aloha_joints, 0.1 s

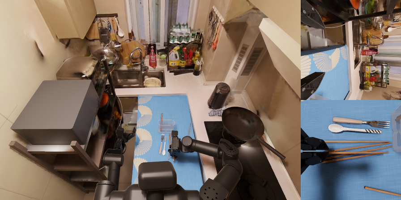R joints -74 -47 98 -105 -146 19 -67, 399 -149 50, 10 0 -100, -8 -100 0, 5. L joints -1 9 0 -119 8 43 -6, 584 220 190, 95 -15 -28, -15 -99 1, 108. Camera -106 -5 1306, 66 3 -75, 2 -100 -3
[-0.023, 0.152, -0.001, -2.083, 0.148, 0.748, -0.097, 1.00, -1.284, -0.825, 1.712, -1.833, -2.555, 0.337, -1.173, 0.05]

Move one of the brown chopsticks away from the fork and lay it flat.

[-0.023, 0.152, -0.001, -2.083, 0.148, 0.748, -0.097, 1.00, -1.305, -0.893, 1.719, -1.823, -2.531, 0.421, -1.125, 0.00]
